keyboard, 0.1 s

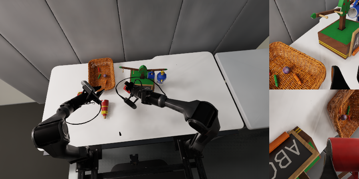R -38 793 425, -42 71 56, -69 -65 32, 44. L -209 784 418, 61 39 69, 72 11 -69, 24. Camera 982, -1 88 47, 100 1 0

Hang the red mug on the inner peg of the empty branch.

R> d3 w13 i5 q1 l7 x13 L> x1
